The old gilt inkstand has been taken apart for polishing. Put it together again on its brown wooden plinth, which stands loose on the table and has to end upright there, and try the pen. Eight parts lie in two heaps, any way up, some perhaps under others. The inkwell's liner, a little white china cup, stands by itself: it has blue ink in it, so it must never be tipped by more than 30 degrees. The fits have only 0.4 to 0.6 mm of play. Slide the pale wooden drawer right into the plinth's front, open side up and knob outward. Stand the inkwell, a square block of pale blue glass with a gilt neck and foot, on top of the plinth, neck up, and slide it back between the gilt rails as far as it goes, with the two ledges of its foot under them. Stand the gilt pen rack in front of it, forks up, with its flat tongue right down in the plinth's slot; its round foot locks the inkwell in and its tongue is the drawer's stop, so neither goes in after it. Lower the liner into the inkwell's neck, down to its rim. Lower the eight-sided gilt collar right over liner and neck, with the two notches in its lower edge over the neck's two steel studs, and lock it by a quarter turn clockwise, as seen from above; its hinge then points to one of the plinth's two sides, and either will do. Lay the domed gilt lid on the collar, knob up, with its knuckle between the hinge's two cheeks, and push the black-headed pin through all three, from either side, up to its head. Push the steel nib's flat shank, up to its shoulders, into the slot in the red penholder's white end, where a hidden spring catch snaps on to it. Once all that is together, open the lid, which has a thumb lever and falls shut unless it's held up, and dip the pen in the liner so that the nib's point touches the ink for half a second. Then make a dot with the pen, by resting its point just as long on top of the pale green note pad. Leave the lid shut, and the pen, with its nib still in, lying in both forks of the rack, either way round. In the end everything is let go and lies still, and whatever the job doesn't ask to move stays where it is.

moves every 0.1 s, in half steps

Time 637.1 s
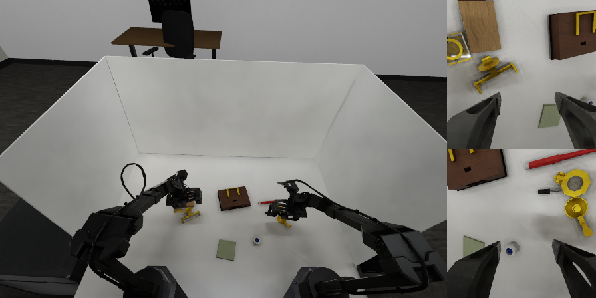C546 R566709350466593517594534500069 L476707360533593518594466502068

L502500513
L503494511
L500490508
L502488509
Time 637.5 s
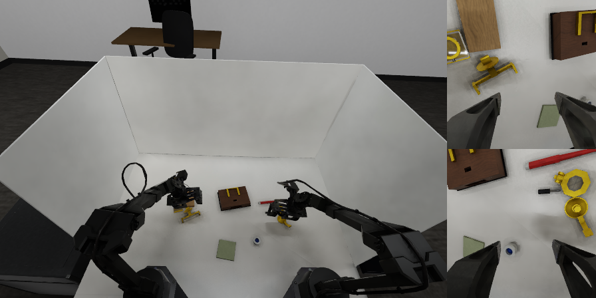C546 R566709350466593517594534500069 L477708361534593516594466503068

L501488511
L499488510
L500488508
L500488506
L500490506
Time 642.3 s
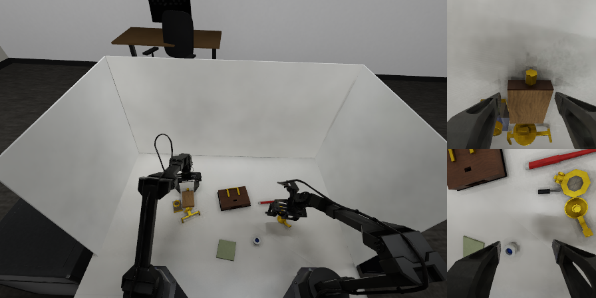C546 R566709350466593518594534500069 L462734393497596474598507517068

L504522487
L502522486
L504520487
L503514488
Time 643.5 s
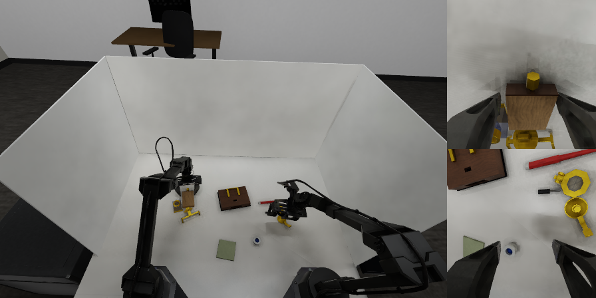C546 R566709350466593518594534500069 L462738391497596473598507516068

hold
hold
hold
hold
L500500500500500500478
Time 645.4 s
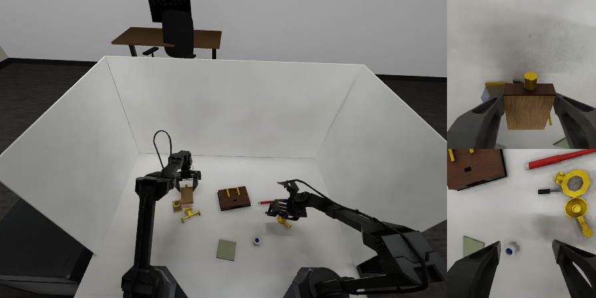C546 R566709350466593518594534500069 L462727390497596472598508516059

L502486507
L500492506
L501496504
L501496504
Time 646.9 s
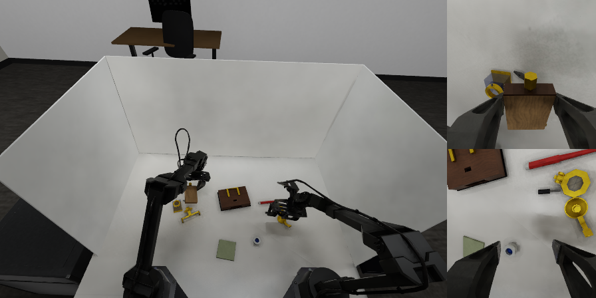C546 R566709350466593518594534500069 L468722388468592480591536518059

L515488477513504543490
L514488479515504542490
L514488479517506542490
L514488481520508541490
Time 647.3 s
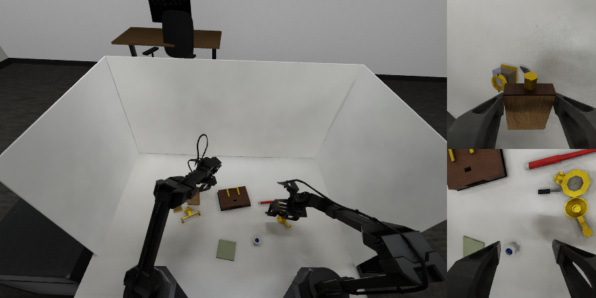C546 R566709350466593518594534500069 L472719386446583490581555522059

L514488481522508540490
L514488481522510540490
L513488483525512538490
L512490480525512536490
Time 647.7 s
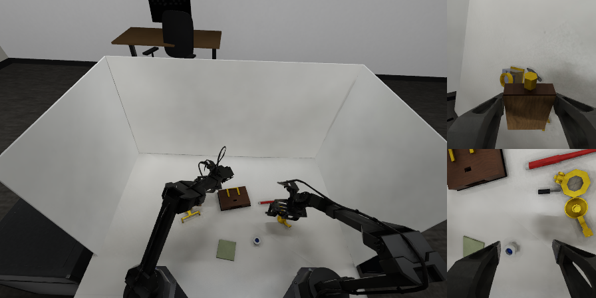C546 R566709350466593518594534500069 L475716383429570506569567529059

L513490483528514535490
L513490483528516535490
L511492482528518533490
L513494483526518532490
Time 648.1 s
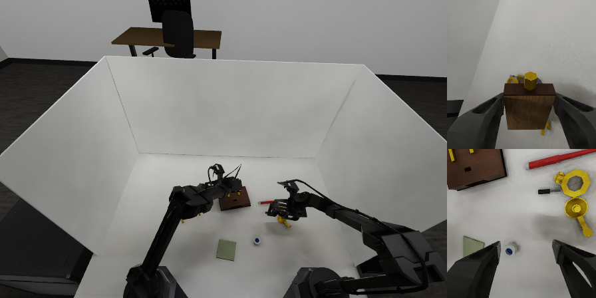C546 R566709350466593518594534500069 L479712381420554524559571538059

L513496483527520530490
L511498482529522529490
L512502480527524529490
L514502481528526527490
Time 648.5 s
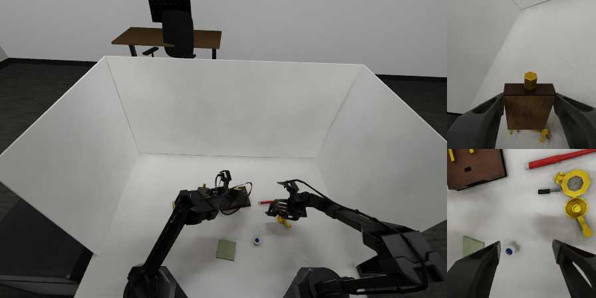C546 R566709350466593518594534500069 L483708379418536543555570546059

L513502483528528527490
L514500481528528525490
L514500481527530522490
L516502482526530520490
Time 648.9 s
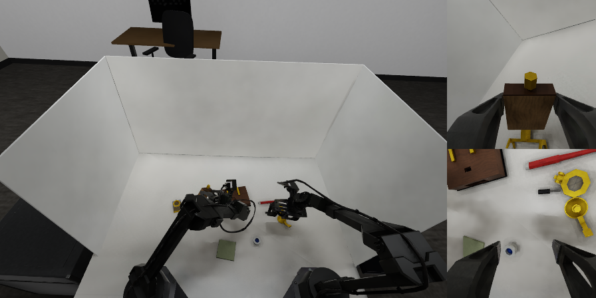C546 R566709350466593518594534500069 L487705377424518562557565551059

L516502482524532517490
L516502482525534515490
R475486507490496497460 L513502483521532514490
R449472517480494496460 L511504484517530513490
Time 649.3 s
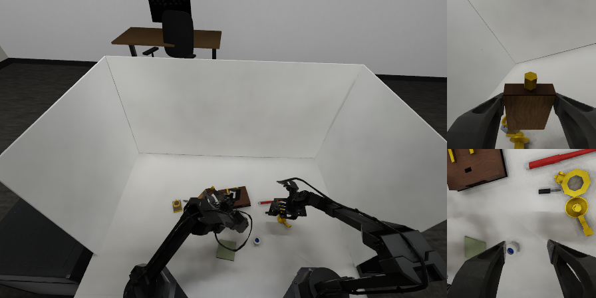C546 R564707351467593514594534498045 L492702376436504577564558550059

R435466525478492496471 L508506486514526510490
R432466526476490495490 L508506486514526508490
R432464528476492495500 L508506486512526508490
R434464527478492496500 L509506484512526508490
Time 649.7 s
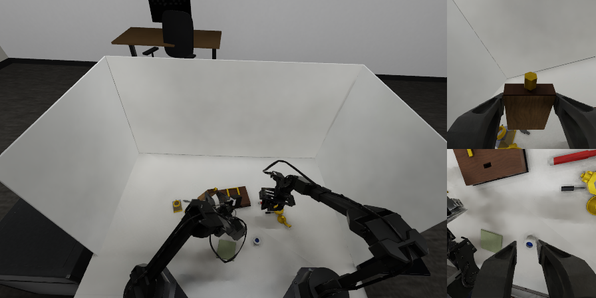C546 R552701354468595498595531498026 L495701374449495586571553546059

R432462528478492496500 L511506484511526505490
R430460528476492495500 L511504484512528503490
R432462526478492496500 L511504484510526503490
R432460526478492496500 L511502484508526500490
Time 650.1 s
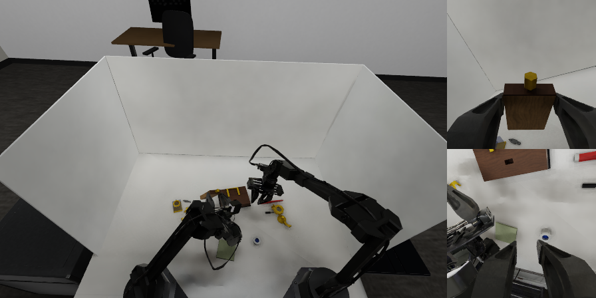C546 R541695359471594483596529497026 L498699373462489592579547538059

R430458528478492496500 L511502484509528498490
R430460526478492498500 L509500484509526498490
R430458526478492498500 L511500484507526498490
R426456525478494498500 L511500484505528495490
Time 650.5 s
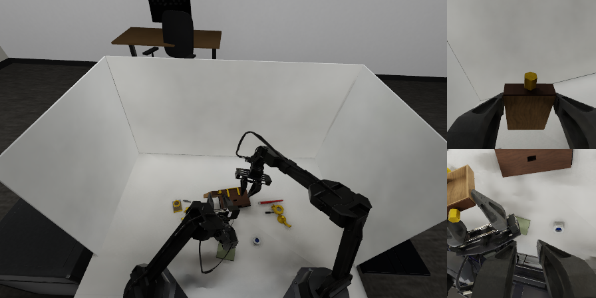C546 R530689363474591468597526497026 L501698371477484596587540528059

R429456523478494498500 L511500484505526495490
R431456522480492498500 L509500484504524495490
R438460520482494499500 L506502485504522495490
R446462516484494498500 L504504485501520496490
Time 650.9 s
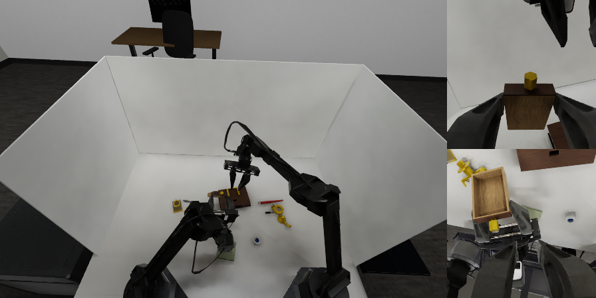C546 R519684367478586455597523496026 L504696370489482598593532516059

R454468514488494499500 L501506488501516498490
R464472509492496500500 L499508489500512500490
R471484500 L499508489500512500490
R477492493498498501500 L496508491500512500490
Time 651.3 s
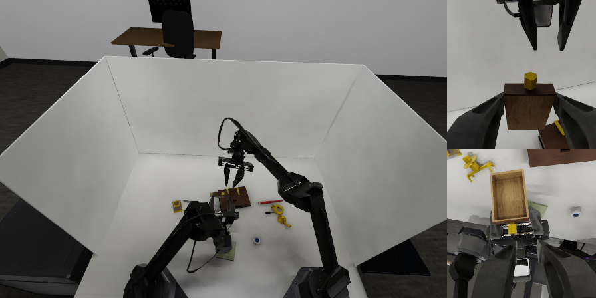C546 R514682369480584449598522497026 L506695369497480598596527508059

R479496492 L496508491500510500490
R479498492498498501500 L494508490500508500490
R479496492 L492510491498508499490
R479498492499498502500 L494508492498510499490
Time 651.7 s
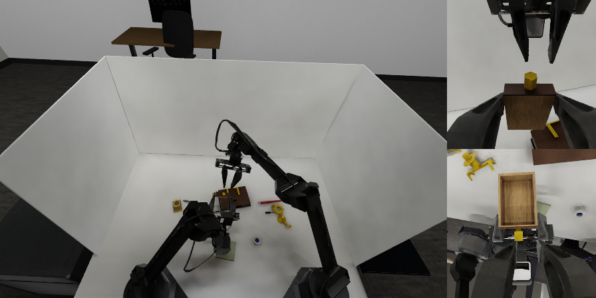C546 R512684367480583447598521497026 L508694368502479598597522503059

R481496493 L494510492498508501490
R485492496 L491512493499504504490
R488490499 L487514494498502506490
R492488500 L487514496498500508490
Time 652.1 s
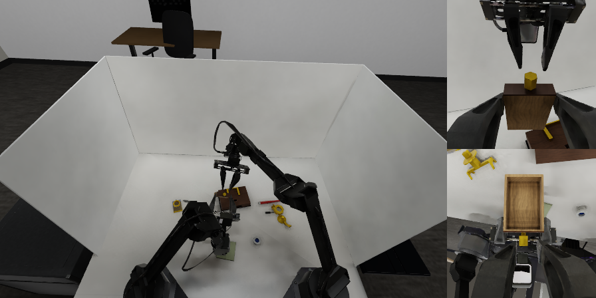C546 R511684367481582446598521497026 L509693367505479598598520499059

R492488500 L485514496498498508490
R492488500 L484514498498498508490
R492488500 L486514498498498506490
R494490498 L490512499
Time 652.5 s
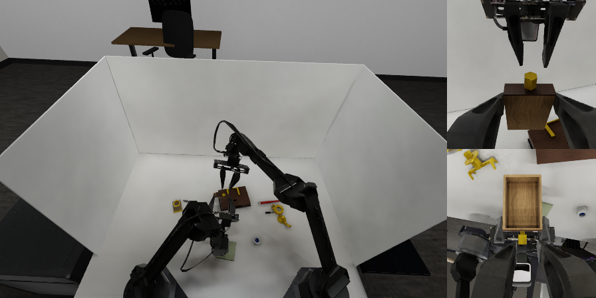C546 R510684367480582447598522497026 L507694367505479598598522499059

R496492499 L494510500
R498492499 L498506499
R498492499 L498504499
R500492500
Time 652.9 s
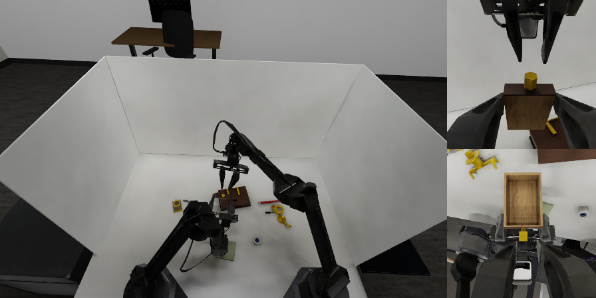C546 R510684367480582447598522497026 L507695367505480598597523500059

R500494500
R500494500
R502494501
R502494501
R502496501
hold
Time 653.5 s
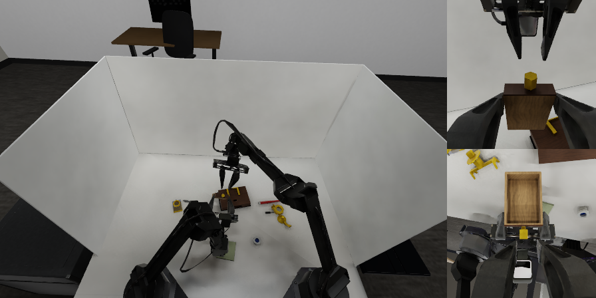C546 R510683367480583447597522498026 L507695367505480598597523500059

hold
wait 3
R494512490498498499500
R490522485
R487528480496498499500
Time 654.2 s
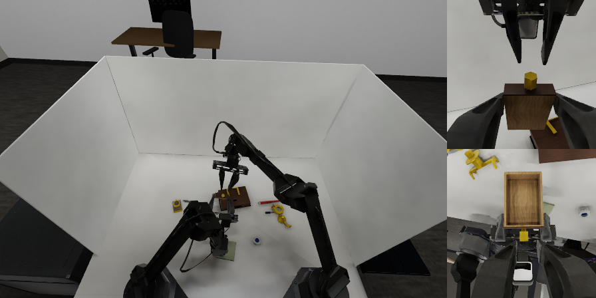C546 R509685365480582447598522497026 L507695367505480598597523500059

R488520482
R492518485
R493516488
R495516488
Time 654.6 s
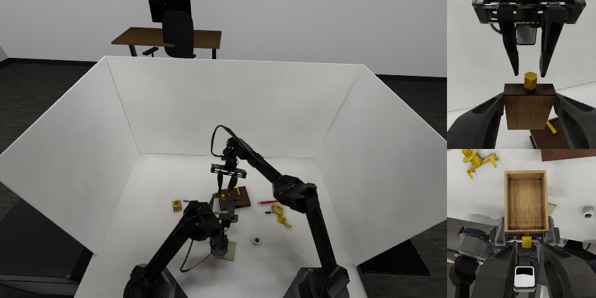C546 R507688363480582446598521497026 L507695367505480598597523500059

R495516488
R496516486
R495516488
R498510491
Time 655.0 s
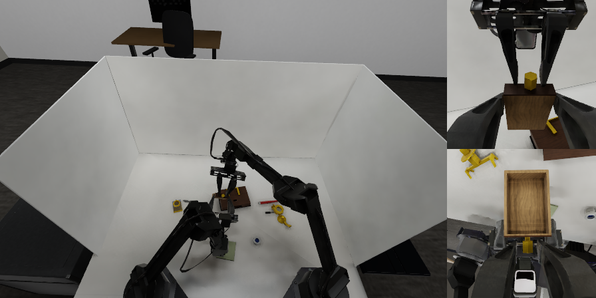C546 R507690362480582446598522497026 L507695367505480598597523500059

R499506496
R501504496
R501504496
R501504498
R499504498
hold
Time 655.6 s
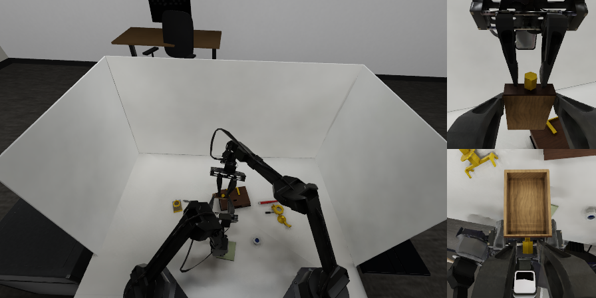C546 R507690361480582446598522498026 L507695367505480598597523500059

hold
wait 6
R500502500500498500474
R500502500500500500474
R498500499500500500488
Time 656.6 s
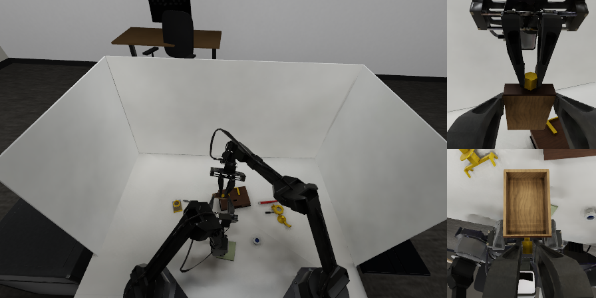C546 R507690361481582446598522498013 L507695367505480598597523500059

R500500500500500500488
R499500498498500499488
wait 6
L500500500500500500514
L502498501500500500509
L500500500500500500507
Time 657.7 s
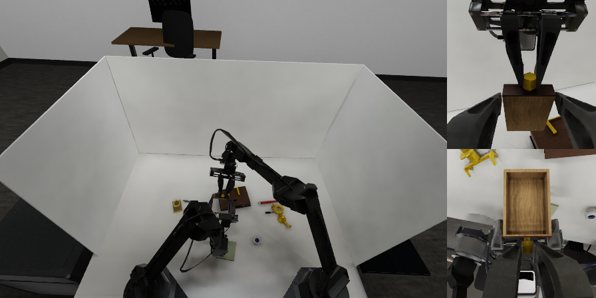C546 R507690361481582445598522498013 L507695367505480598597523500067

hold
R501502502
R501500502
R501502502 L498504485
L497508468
R503502503 L499512458
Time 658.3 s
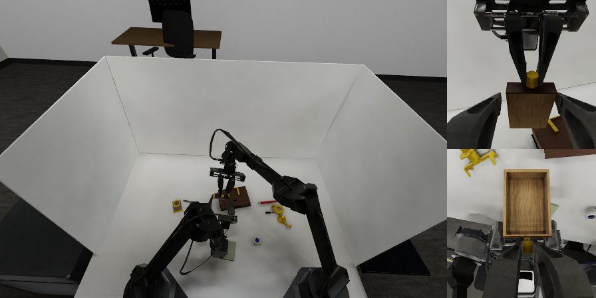C546 R507690361481582446598522498013 L506695364504479598597523501067

L502512457
L500510465
L498510470
L498510477
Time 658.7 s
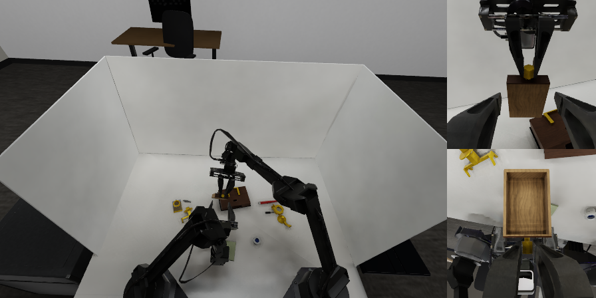C546 R507690361481582446598522498013 L506697359504479598597523501067

L498508477
L498508477
L498508479
L499508481
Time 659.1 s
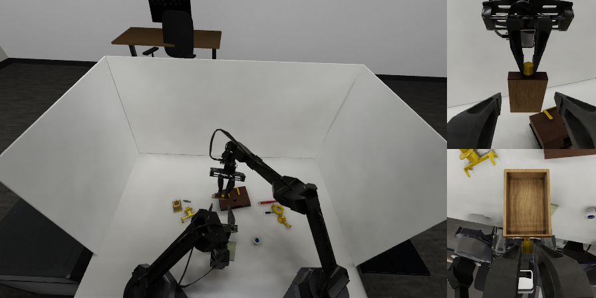C546 R507690361481582446598522498013 L506697356504479598597523501067

L499508487
L500506492
L500504494
L500504494
L500504494
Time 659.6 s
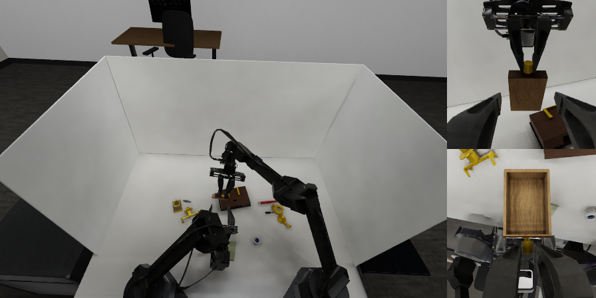C546 R507690361481582446598522498013 L506697355504479598597523501067

L500504494
L501502496
hold
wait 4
L493472502486502498500
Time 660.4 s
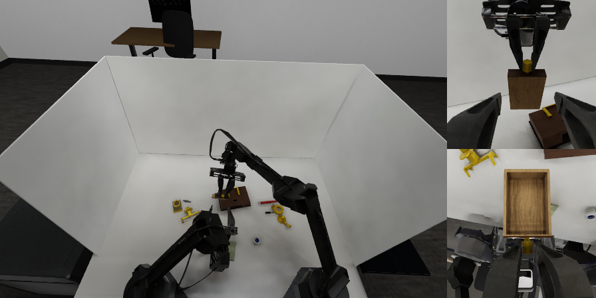C546 R507690361481582446598522498013 L506698355505481598597524500067

L484444504474502495500
L484434504476502491500
L481436507470502489500
L478438510463502490500
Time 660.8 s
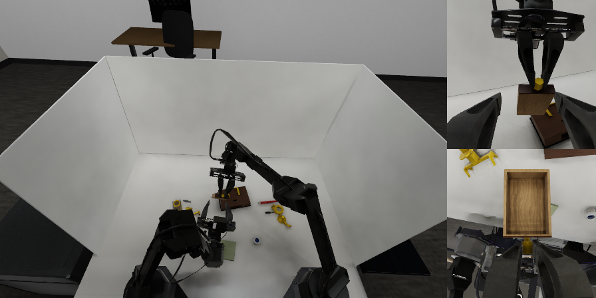C546 R507690361481582446598522498013 L503688355506498600598519494067

L473440513458502486500
L467446515456500486500
L467456515456500486500
L470460517456502486500
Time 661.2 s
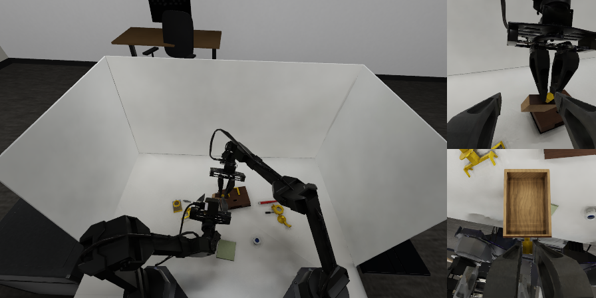C546 R507690361481582446598522498013 L498679356508525596599510489067

L473470515456502486500
L474472518457500484500
L478476519459500482500
L479480521460500480500
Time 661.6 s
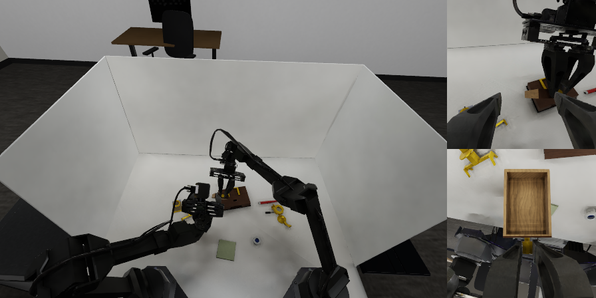C546 R507690361481582446598522498013 L492678357512550585599501486067

L479488521459500482500
L481492522460500480500
L481500524460498478500
L481508524458496478500
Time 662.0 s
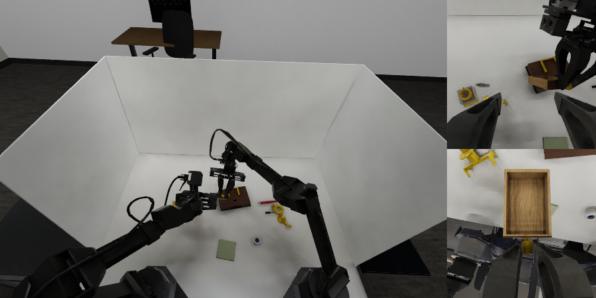C546 R507691361481582446598522498013 L487680358517571568598491485067

L480516526458494478500
L482522526458494478500
L480532528458494478500
L479538529460494478500
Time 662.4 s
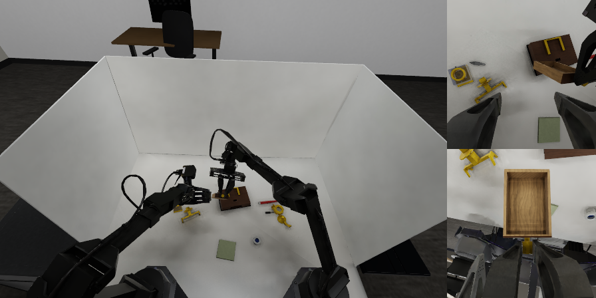C546 R507691361481582446598522498013 L483688359524585546597479489067

R505506497510506488490 L477548531462494481500
R512510493519512476490 L475554530461494483500
R511506491526512474490 L475560528466496486500
R508496488527508479490 L477566529470498487500
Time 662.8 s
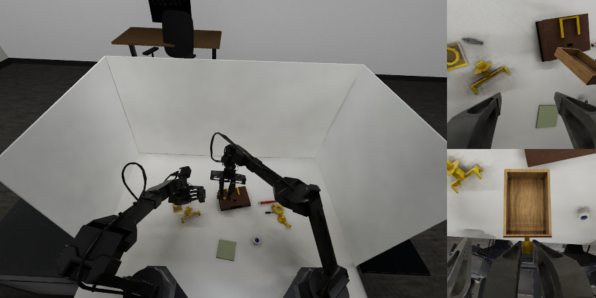C546 R509695361489588454599509493013 L479701360531592523595469496067

R505496489524506482490 L480562528476498491500
R510500493529508479490 L484532527489496495500
R515504492534510474490 L490506526
R513506489537506473490 L495492526
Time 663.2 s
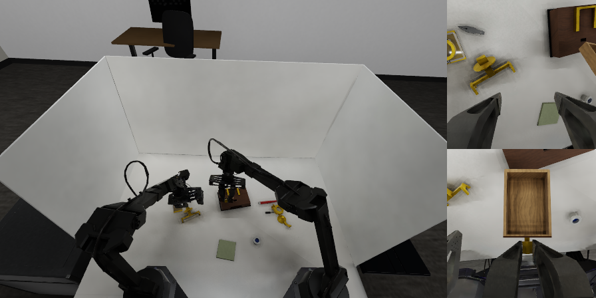C546 R511697359500595469599496487013 L478708361534593514594466500067

R516508488539504474490 L495490526506498500500
R516508488542504477490 L495490524506498500500
R517510490543502479490 L493490523506498500500
R517512492543498479490 L495494519
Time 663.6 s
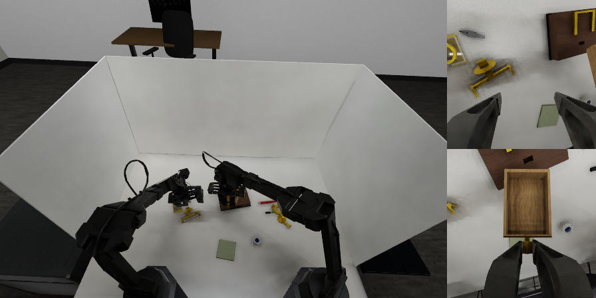C546 R514701356514599491597484481013 L478707362534593515594466500067

R519514493545496482490 L494496513
R519516493546492484490 L498496506
R519518491546488486490
R517520490545484488490
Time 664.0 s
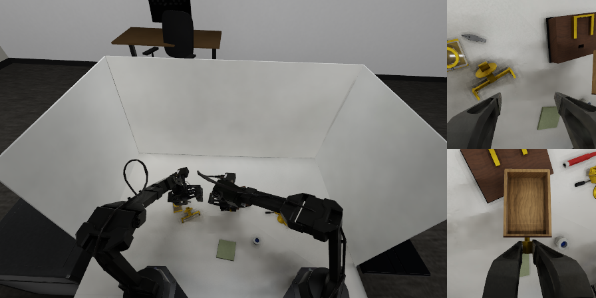C546 R518706354525596516596479479013 L477707363534593516594466500067

R517522490544480490490
R520526489543476494490
R520528489543472496490
R521534485537468500490
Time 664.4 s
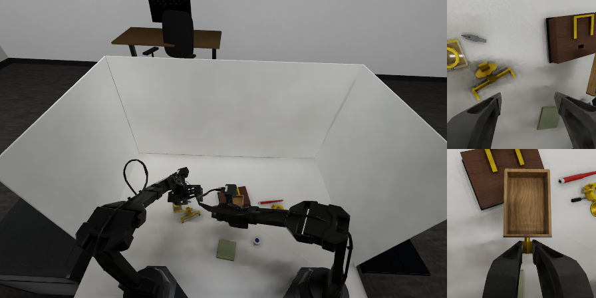C546 R522713351525587542597480486013 L477707364534593516594466500067

R519538483534462504490
R524550480524460509490
R526558476517458513490
R518540482508468509490
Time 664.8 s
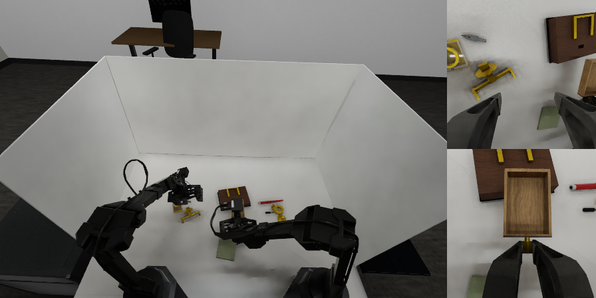C546 R527722348509581557599487503013 L477707364534593516594466500067

R516538482500476508490
R515538483495482511490
R519540485490484512490
R522536490491486508490
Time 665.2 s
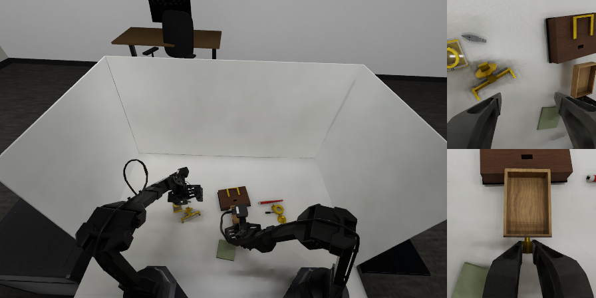C546 R528728345497584555599495513013 L477706364534593517594466500067

R517528490495490505490
R511524497495492503490
R509524505494494500490
R514526510494496498490
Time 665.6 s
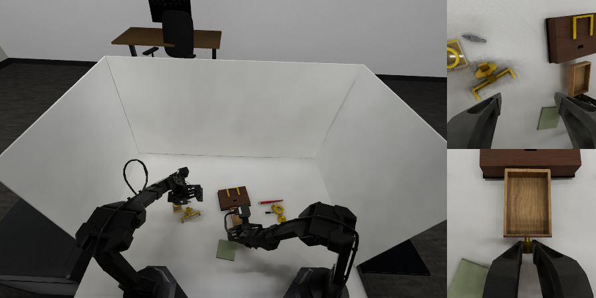C546 R529731345491585552599500517013 L477706364534593517594466500067

R512524510
R508522509496498499490
R508522509494498498490
R506518508
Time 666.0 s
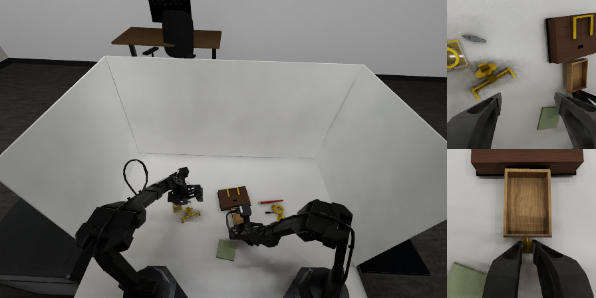C546 R530733346490586550598501517013 L477706364534593517594466500067

R505512505
R501510502
R500508500
R499508502
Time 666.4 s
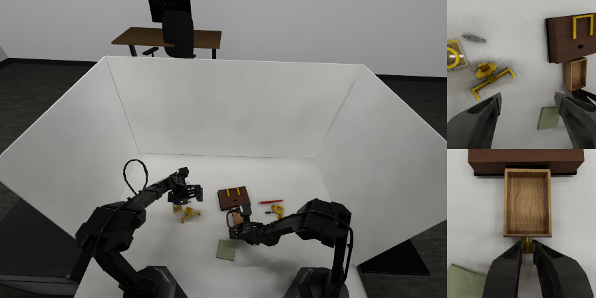C546 R531734347491587549598501518013 L477706364534593517594466500067

R502506501
R499504502
hold
hold
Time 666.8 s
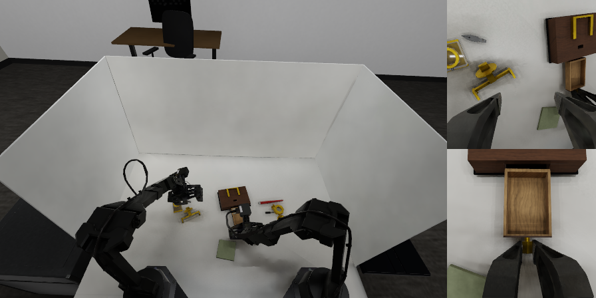C546 R530735347491587549598500518013 L477706364534593517594466500067

hold
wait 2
R501502504502498501490
R500502508502496501490
R502502507
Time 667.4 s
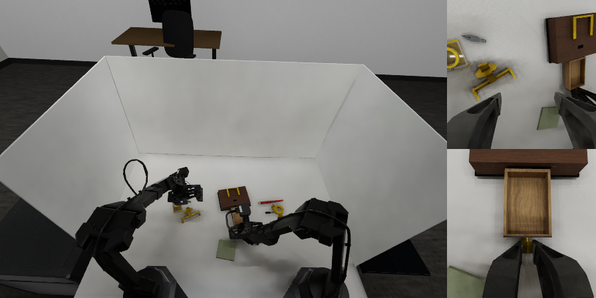C546 R530735348490586550598500520013 L477706364534593517594466500067

R503502503
R502502501
R499502502
R499502502
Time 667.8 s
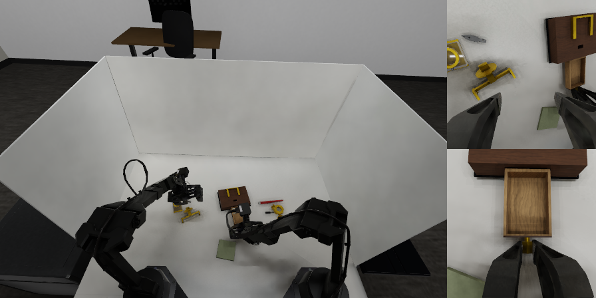C546 R531735348490586550598500520013 L477706364534593517594466500067

R499500504
R498500506
R498500506
R499500504
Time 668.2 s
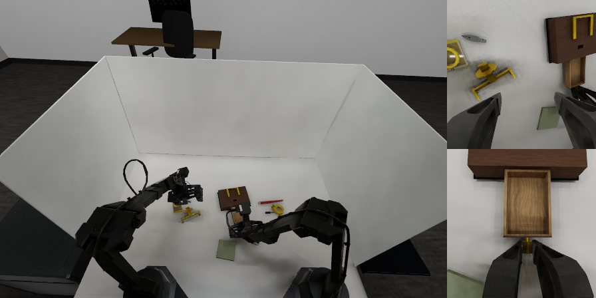C546 R530735349490586550598500520013 L477706364534593517594466500067

R498500506
R499500504
hold
hold
